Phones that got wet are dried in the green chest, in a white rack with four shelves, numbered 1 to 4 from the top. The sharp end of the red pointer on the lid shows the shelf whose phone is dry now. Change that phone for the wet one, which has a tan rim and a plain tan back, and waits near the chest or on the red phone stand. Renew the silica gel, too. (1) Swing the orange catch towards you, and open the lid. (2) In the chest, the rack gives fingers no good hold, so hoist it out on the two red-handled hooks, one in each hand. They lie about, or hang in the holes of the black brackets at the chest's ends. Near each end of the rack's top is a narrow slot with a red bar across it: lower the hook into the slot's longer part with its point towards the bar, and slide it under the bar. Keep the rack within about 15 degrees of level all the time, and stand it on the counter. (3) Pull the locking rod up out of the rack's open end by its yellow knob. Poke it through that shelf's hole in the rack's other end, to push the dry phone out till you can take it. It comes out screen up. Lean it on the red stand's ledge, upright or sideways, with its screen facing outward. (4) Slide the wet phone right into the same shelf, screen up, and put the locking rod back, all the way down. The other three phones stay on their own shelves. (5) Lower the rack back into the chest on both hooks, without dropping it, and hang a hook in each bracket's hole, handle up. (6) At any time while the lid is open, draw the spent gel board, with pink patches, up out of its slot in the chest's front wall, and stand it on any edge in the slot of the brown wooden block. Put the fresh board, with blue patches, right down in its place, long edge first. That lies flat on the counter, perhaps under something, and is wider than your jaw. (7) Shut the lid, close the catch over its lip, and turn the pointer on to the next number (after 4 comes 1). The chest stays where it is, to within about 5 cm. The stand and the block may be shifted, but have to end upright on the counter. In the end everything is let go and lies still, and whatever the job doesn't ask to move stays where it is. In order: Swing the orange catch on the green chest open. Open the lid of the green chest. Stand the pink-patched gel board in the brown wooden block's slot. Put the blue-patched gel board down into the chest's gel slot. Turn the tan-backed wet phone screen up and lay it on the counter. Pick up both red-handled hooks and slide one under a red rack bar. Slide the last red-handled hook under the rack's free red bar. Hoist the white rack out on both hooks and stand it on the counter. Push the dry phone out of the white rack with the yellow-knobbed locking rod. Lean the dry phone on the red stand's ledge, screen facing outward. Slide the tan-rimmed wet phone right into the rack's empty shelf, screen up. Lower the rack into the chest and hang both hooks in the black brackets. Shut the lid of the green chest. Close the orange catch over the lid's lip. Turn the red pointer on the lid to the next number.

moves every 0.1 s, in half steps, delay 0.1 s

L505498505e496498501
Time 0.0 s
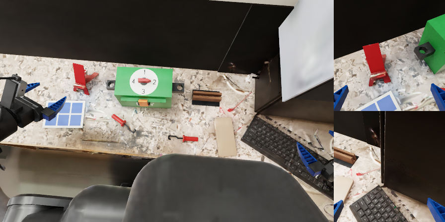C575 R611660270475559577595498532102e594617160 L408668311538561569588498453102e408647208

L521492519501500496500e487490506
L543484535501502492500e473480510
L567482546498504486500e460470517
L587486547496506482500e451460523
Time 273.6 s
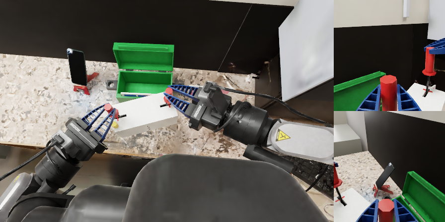C575 R502633299415523548550502587018e620592242 L466637290565491575575498434019e401618179

R497498523502506500490 L494498529502506502490
R497500523502506500490 L494500531502506500490e482518535
R497500525504508497490 L494500531500508500490
R497500523502508498490 L494498531502508502490
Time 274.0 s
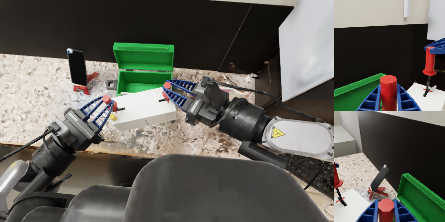C575 R501633303418523552554501584018e619592245 L464637295569491572572498431019e396620186

R497498523502506500490 L494500531502506502490
R499500522502506500490 L494500531500506500490
R499500526502508500490 L496498531500506500490
R499500526504506499490 L496498533502506502490
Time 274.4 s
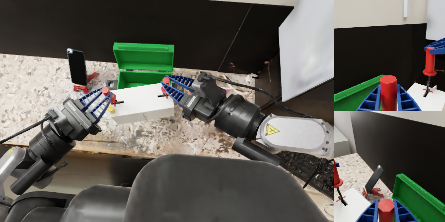C575 R500633307420523556558502582018e617593248 L463637301572491569569498427019e392622194

R499500524504506499490 L496500531502506500490
R499498524504506497490 L498500531500506500490
R499498524502506498490 L498500531500506500490
R499498526502506500490 L498498531500506500490
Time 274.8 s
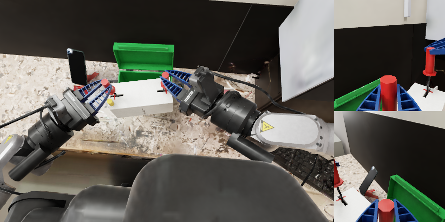C575 R500634311423523559561501579018e615593251 L463637307575491565565498424019e389623202

R501498526504506499490 L498498533500506500490
R501498526504506499490 L498498533e496512535
R501496526502506500490 L498498531502504502490e500512530
R501498526502506500490 L498498531502504502490
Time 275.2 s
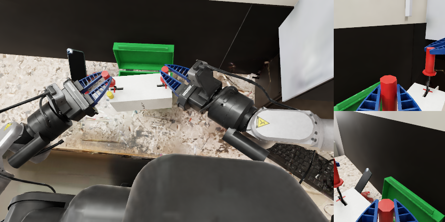C575 R499634315425523562564501577018e614594253 L463637313578491562562498422019e388624209

R502496528504506499490 L498498533502504500490
R502498528504506497490 L500498532500506500490
R502496528502506498490 L500496532
R501496526 L498496529502504500490
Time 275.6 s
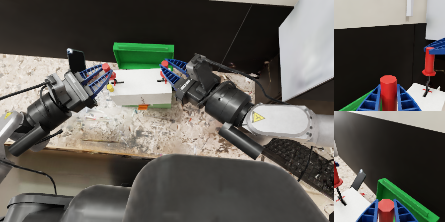C575 R499634319428523565567501574018e612594255 L463638318580491559559498420019e387625216

R501494524504504499490 L497498527
R501496522 L499498526500502500490
R503496522504504499490 L499496524500504502490
R503494520 L499496522
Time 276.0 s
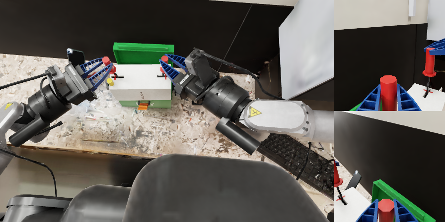C575 R499634323429523567569501573018e610594257 L463638323582490557557498418019e387625222

R500494518502504500490 L499498522
R503494520 L498498518500502500490
R502494518504504499490 L498498516
R502494514 L498496516
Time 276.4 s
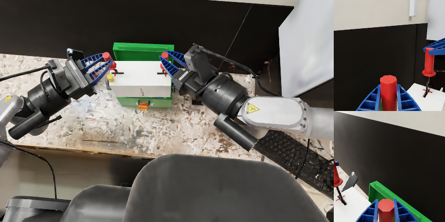C575 R499634325431523568570501571018e609594258 L463637326583491555555498417019e387625226

R502494514 L498498514
R502496514 L500498512502502500490
R502498512 L500502512
R502498512504502499490 L498502514
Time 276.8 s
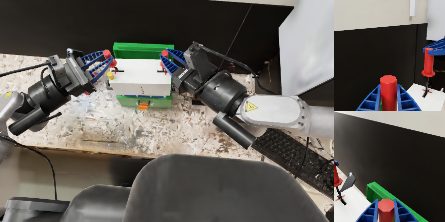C575 R499634327431523569571501571018e609595259 L463638328584490554554498416019e388625228

R502498512 L498500512
R502498512 L499500510
R504498512502504500490 L499500510
R503498510 L499500510500502500490
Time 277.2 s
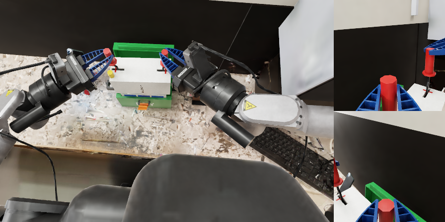C575 R499635328432523569572501570018e608595259 L463638329584490554554498416019e388626230

R501498510 L497500510
R501498510 L498500512
R501500510 L500500512
R502500512 L499500510
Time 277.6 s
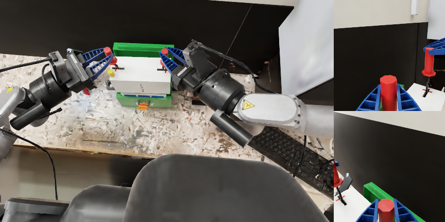C575 R499635329433523570572501569018e608596260 L463639331584491553553498415019e389626232

R503500510 L499502510
R503498508 L499500508
R503496506 L499498506
R503494506 L499496504
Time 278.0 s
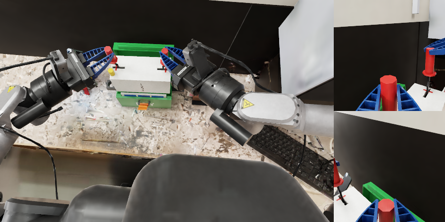C575 R499636330433523570572501569018e608596260 L463640331584491553553498415019e389627233

R503494506 L499496504
R503494506 L499498504
R501494506 L499498504
R501494506 L499498504
R503496506 L498498502
R503496506 L498498502
R503498506 L498500502
R501502504 L498504502
R501504504 L498506502
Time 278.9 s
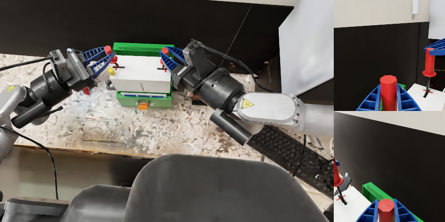C575 R499636330432523570572501569018e608596260 L463640332584490553553498415019e389627233

R503504504502502500490 L498508502
R503504506 L498506502
R501504506 L498506502
R503504506 L500506502502502500490
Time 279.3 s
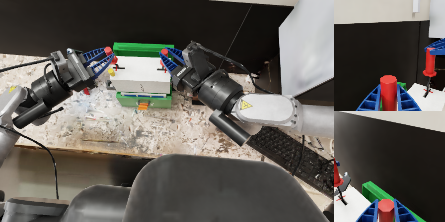C575 R499637330433523570572501569018e607598260 L462641332584490553553498415019e390628233

R503506504 L500506502
R503506504 L499506504
R501506504 L498506502
R503504504 L500508502
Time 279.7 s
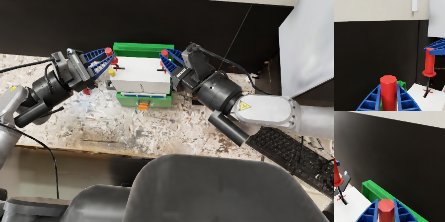C575 R499639330433523570572501569018e607599260 L462642332585490552552499415019e390629234

R503504504 L500508502
R501506504 L500506502
R501506504 L498506502
R501506504 L498506502
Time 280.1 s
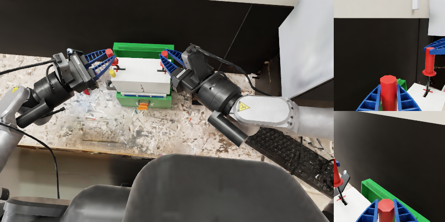C575 R499640330433523571573501569018e607600260 L462644332585490552552499415019e391630234

R503502504 L500504502
R503502504 L500504502
R503504504 L500506500
R501506504 L498506500
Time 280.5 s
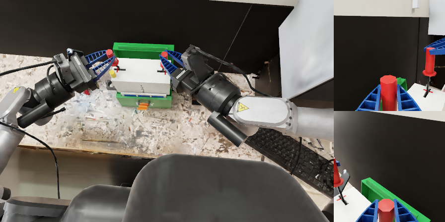C575 R499641330433523571573501569018e607601260 L463645332585490552552499415019e391630234

R501502504 L498504502
R501502504 L500504502
R503504504 L500506502
R503506504 L500508502
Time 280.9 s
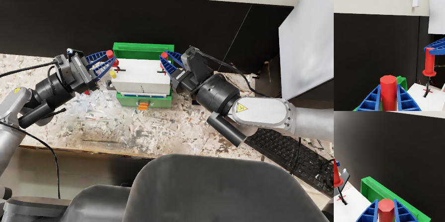C575 R499643330433523571573501569018e607602260 L462646332585490552552499415019e392631235

R503502504 L500504502
R503502504 L500504500
R501504504 L498504500
R501506504 L498506502
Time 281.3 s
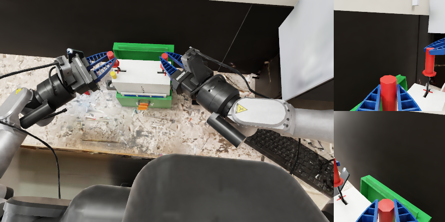C575 R499644330433523571573501569018e607603259 L463647332585490552552499415019e392631235

R501502504 L498506502
R503498504
R503496504
R503496504
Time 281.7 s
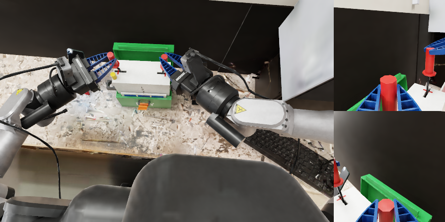C575 R499645330433523571573501569018e606604259 L462648332585490552552499415019e393632235

R501498504
R501498504
R503498504
R503498504
R503498504
R503510504 L500510500
R503522504 L500522500
R503530504 L500532500
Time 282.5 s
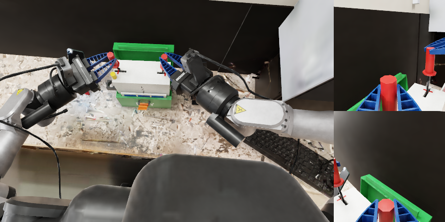C575 R499646330433523570572500569018e606605259 L462650332585490552552499415019e393633235

R503520504 L500520500
R503520504 L500518500
R503522504 L500522500
R503530504 L500532500
